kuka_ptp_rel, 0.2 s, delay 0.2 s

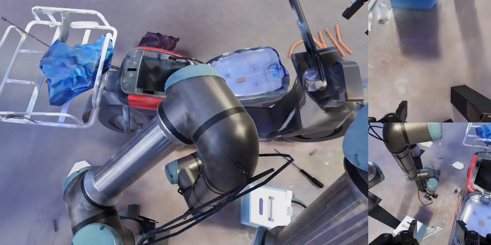R joints 70 -66 46 -38 -72 37, 538 -238 1036, -36 46 -81, 86 50 -10, 62. L joints 37 -32 136 -178 -98 -140, 252 95 345, -27 14 -95, -96 3 28, 87. Camera 93 28 1397, 41 16 -90, 17 -98 -9

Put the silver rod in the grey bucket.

R: GRIP(61.9)
L: PTP_REL {A1 0.68, A2 4.64, A3 -6.65, A4 0.18, A5 -0.72, A6 3.54}
L: GRIP(87.6)
